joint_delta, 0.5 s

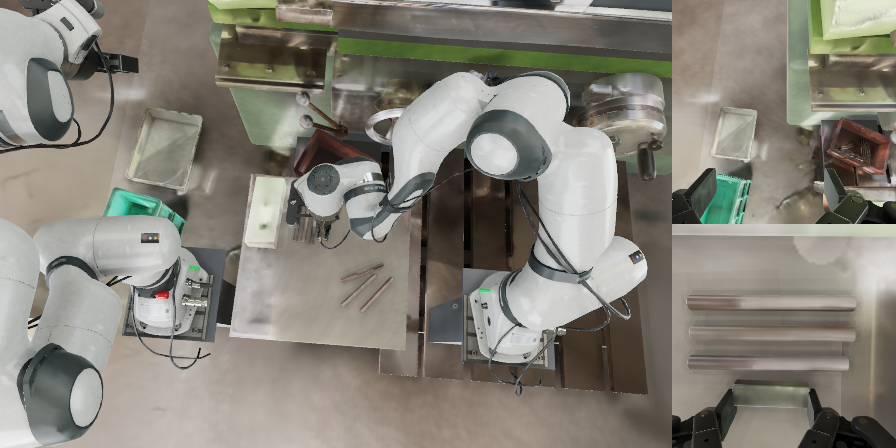R joints 29 44 33 -126 -57 153 20, 188 47 9, 0 0 -100, 100 -5 0, 62. L joints 7 -63 3 -162 -2 127 10, 352 480 463, 48 0 -88, 0 -100 0, 89. Camera -140 7 1242, 26 1 -97, 8 -100 1

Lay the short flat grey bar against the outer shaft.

R537549501578516467492460 L500500500500500500500501
